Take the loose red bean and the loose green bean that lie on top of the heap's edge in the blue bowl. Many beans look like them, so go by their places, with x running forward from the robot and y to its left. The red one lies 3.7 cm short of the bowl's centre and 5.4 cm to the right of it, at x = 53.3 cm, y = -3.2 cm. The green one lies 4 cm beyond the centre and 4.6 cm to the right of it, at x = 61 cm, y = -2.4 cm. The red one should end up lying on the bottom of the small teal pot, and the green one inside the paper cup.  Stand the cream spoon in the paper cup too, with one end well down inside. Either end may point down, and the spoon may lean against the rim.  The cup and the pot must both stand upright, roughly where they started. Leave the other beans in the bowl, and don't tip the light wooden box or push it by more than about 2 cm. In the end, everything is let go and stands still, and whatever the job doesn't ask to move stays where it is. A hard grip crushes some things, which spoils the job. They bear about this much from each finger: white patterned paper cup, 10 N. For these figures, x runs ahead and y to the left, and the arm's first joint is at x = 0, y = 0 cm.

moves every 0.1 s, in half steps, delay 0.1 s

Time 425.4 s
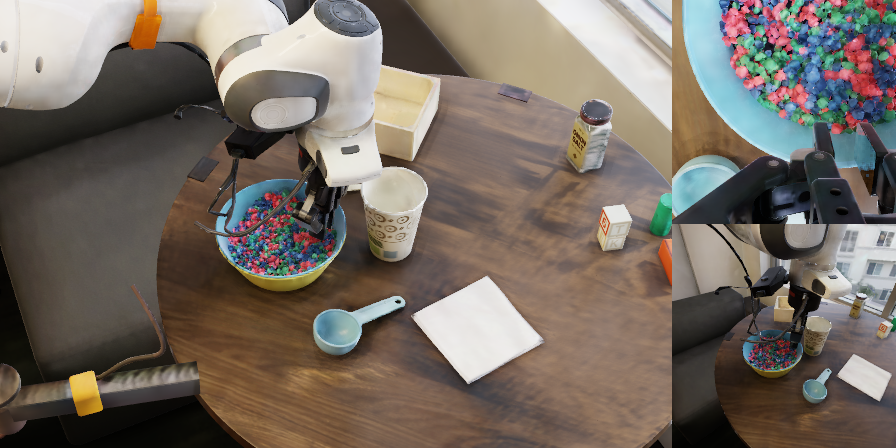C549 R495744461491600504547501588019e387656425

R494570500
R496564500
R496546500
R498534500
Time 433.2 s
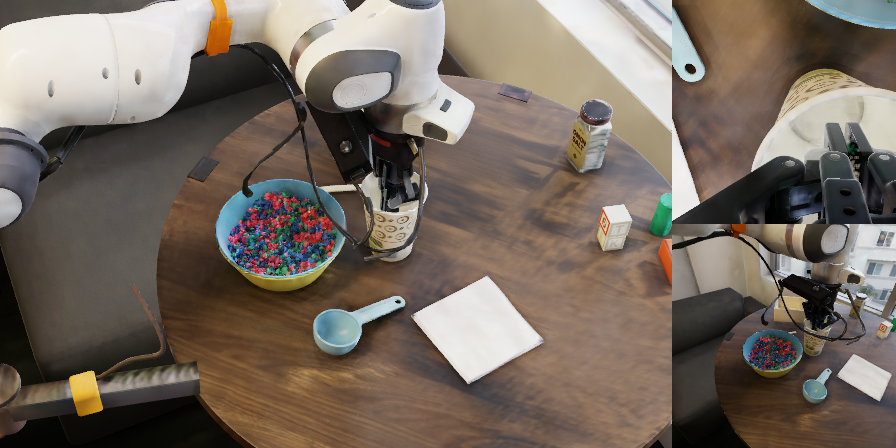C549 R518748474498600499467500595011e407672431

R510502499500502496494
R508502499500502496488
R506504498500500496491
R502504498
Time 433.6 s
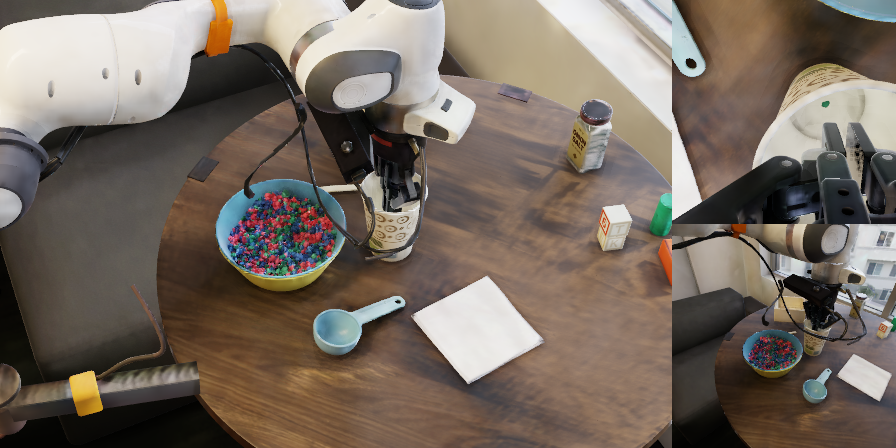C549 R519748474499600500468500595009e407672431

hold
hold
R496496500
R496496500
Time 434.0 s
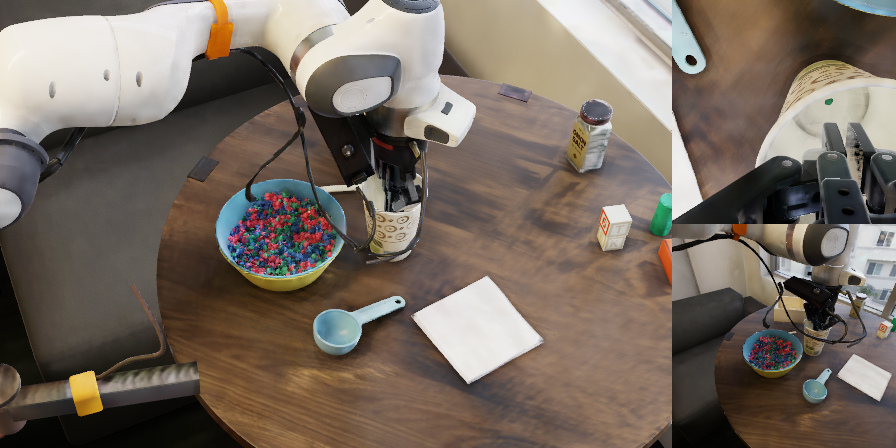C549 R519749474500600500468500595009e407672431

R496496500
R496496500
hold
hold
hold
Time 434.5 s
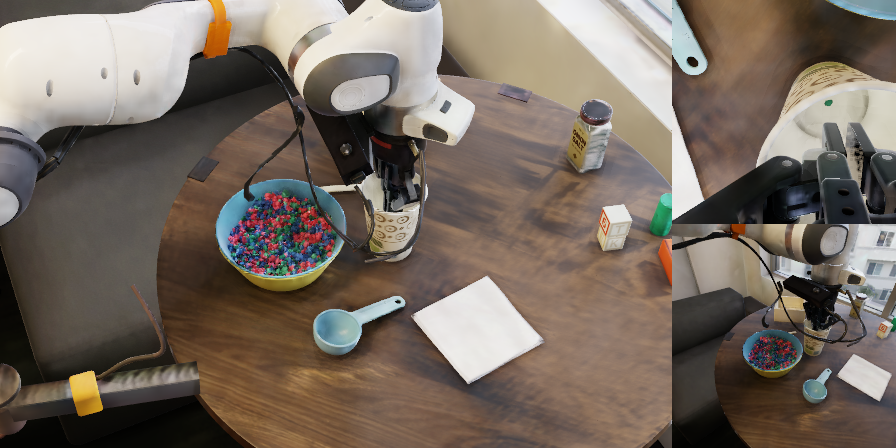C549 R519748473500600500468500595009e407672431

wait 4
R502486500
R502472500
R502436500
R502406502
